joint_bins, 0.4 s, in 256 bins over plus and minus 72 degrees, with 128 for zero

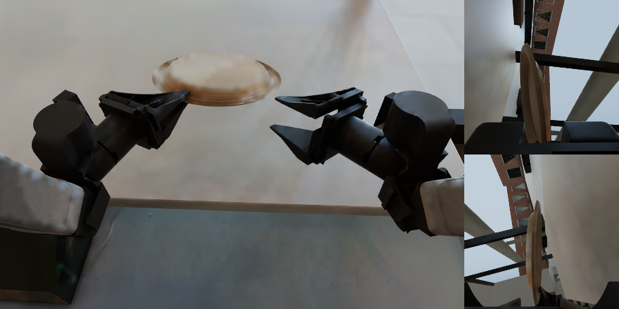R joints 12 106 47 50 -29 97, 433 -33 168, 74 66 -15, -24 6 -97, 48. L joints -2 111 41 72 26 -98, 457 119 176, 88 -48 3, 3 13 99, 8. Camera 61 36 533, 62 1 -78, 3 -100 1

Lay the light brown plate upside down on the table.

128 128 128 128 128 128 166 128 128 128 128 128 129 0
